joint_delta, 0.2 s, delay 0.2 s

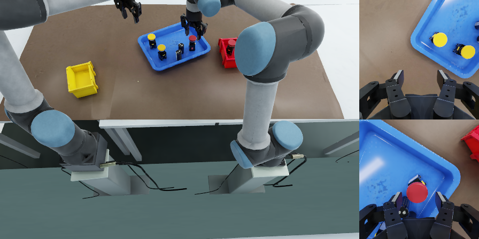R joints -161 -68 85 -107 -90 53, 555 -85 100, 0 0 -100, -57 -82 1, 56. L joints -214 -75 95 -110 -90 -1, 556 206 205, -1 0 -100, -53 -85 1, 56. Camera -297 -1 865, 44 -1 -90, -2 -100 0

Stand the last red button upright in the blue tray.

R501495490512500500499 L500500500500500500501
